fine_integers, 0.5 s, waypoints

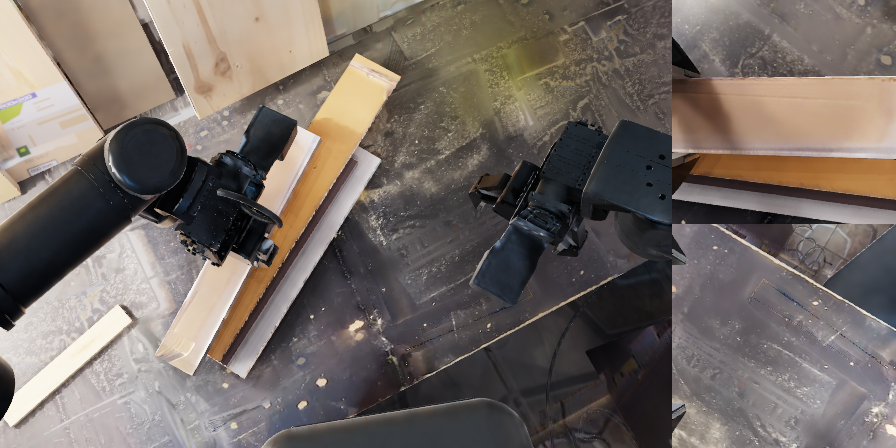R 341 -229 102, 0 0 -100, 64 77 0, 96. L 371 107 64, -1 0 -100, -58 -82 0, 52. Camera 149 21 1093, 22 -3 -98, -15 -99 0
34066,-22924,10180,10728,29491,-7,9586,37106,10664,6391,29940,-9510,-126,5238

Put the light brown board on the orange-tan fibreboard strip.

33977,-23327,10281,10766,29479,4,9622,38792,7545,5397,29498,-10734,-26,3407
